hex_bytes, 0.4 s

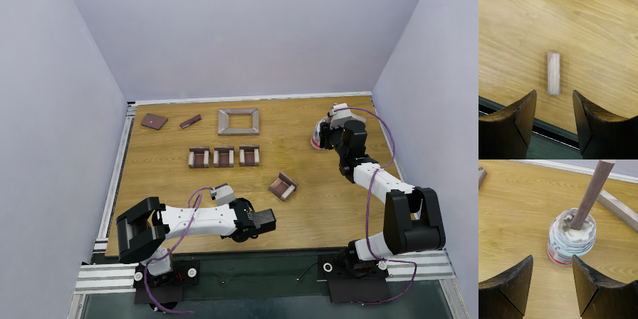R 295 799 616, -15 32 94, 98 -10 19, 44. L -56 893 313, -28 77 57, 90 1 43, 40. Camera 970, -2 85 53, 100 2 0

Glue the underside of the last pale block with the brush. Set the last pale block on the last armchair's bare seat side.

85089D85177C91D873772800800800800800800829
